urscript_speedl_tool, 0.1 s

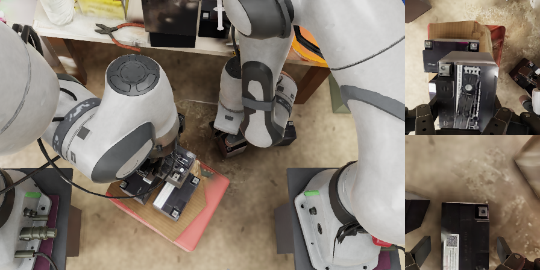R 166 1130 353, 7 99 -14, -92 0 -40, 88. L -19 819 198, 11 99 -7, 50 1 87, 68. Camera 1216, 7 95 29, 100 -7 0

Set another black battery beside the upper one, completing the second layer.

speedl(in_tool([0.000, 0.001, 0.024, 0.00, 0.00, 0.00]), a=5) # right
rq_move(0) # right
speedl(in_tool([0.005, 0.001, 0.018, 0.00, 0.00, 0.00]), a=5) # left
rq_move(175) # left
